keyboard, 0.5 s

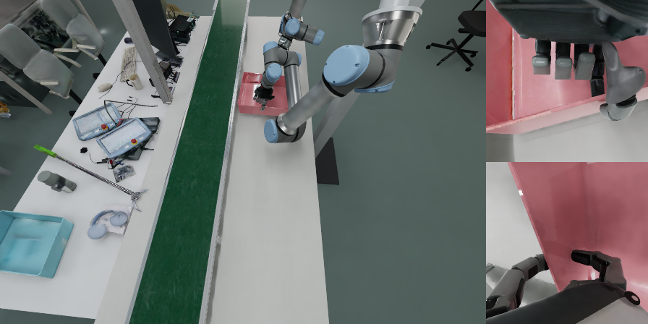R 198 1024 1212, -15 84 52, -31 46 -83, 8, tips 17 128 186, 20 151 185, 5 133 125, -17 130 124, -39 129 119. L 125 1023 911, -17 83 -52, -4 53 85, 9, tips -27 120 191, -26 145 189, -13 128 130, 9 128 128, 30 129 121. Camera 1105, 0 89 45, 100 0 0

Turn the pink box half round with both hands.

R> a34 r2 w2 q24 x8 L> d95 r1 w11 q25 x9
